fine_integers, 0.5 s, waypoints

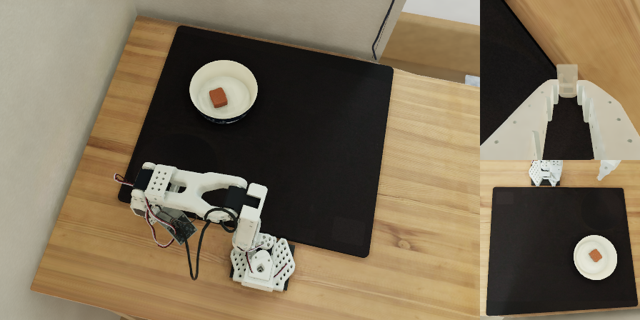R 7 188 45, 0 -1 -100, -84 55 0, 8. Camera -197 1 853, 38 8 -92, 22 -98 0
682,18764,4507,14881,-27578,87,822

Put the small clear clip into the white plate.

9459,20755,7507,6704,-31295,-1299,0
